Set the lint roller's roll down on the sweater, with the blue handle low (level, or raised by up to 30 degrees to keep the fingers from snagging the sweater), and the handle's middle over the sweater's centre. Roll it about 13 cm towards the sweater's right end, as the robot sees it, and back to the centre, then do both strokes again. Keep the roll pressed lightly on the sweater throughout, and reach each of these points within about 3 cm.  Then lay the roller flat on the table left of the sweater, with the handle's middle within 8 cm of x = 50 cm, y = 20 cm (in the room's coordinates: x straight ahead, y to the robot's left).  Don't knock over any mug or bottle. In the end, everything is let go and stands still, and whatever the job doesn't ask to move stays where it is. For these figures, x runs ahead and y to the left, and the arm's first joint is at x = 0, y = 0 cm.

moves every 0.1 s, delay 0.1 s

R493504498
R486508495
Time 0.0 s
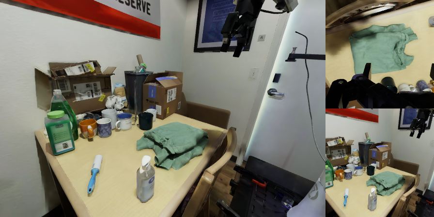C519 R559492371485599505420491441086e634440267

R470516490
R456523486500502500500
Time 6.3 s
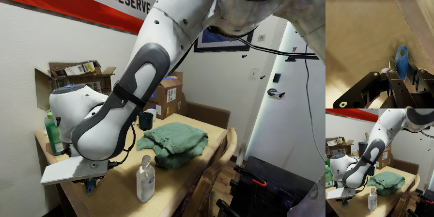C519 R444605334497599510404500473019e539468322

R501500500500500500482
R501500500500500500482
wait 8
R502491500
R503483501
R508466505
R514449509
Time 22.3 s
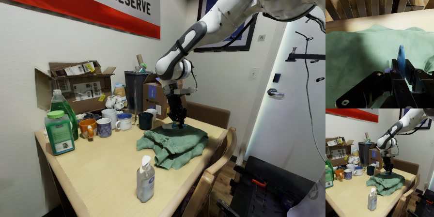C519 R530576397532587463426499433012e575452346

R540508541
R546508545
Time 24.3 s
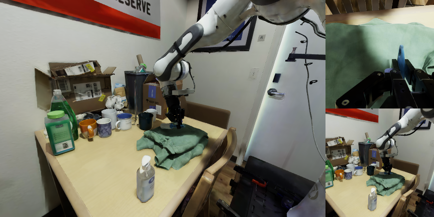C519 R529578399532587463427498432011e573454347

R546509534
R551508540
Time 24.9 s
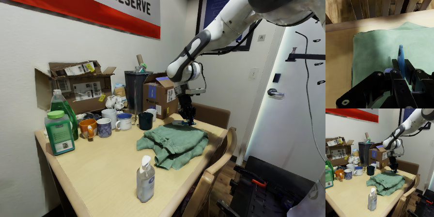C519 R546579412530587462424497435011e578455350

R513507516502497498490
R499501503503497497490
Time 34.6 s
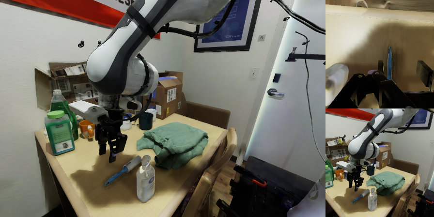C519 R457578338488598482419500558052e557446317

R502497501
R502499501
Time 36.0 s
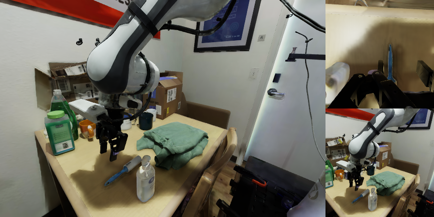C519 R458577338488598484420500559052e558446316

hold
hold
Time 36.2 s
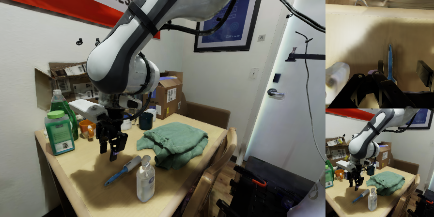C519 R458577338488598484420500559052e558446316

hold
hold
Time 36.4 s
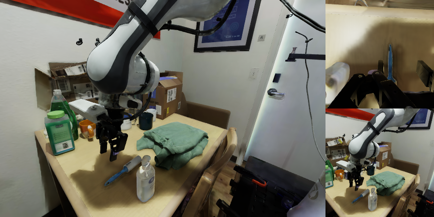C519 R458577338488598484420500559052e558446316

done
